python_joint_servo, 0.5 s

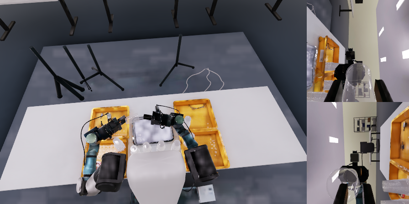R joints -33 -17 12 -94 -107 52 -82, 375 46 285, 25 97 7, -3 8 -100, 21. L joints -5 37 15 -113 121 53 79, 355 192 318, 55 -83 -2, 0 -2 100, 47. Camera -145 6 1334, 52 -2 -85, -9 -100 -2
right.servo_j([-0.569, -0.299, 0.214, -1.633, -1.876, 0.914, -1.430])
right.gripper.move(0.021)
left.servo_j([-0.093, 0.642, 0.268, -1.976, 2.111, 0.930, 1.383])
left.gripper.move(0.047)

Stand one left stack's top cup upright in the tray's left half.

right.servo_j([-0.586, -0.325, 0.264, -1.625, -1.939, 0.862, -1.462])
right.gripper.move(0.020)
left.servo_j([-0.100, 0.636, 0.261, -1.990, 2.100, 0.908, 1.369])
left.gripper.move(0.043)
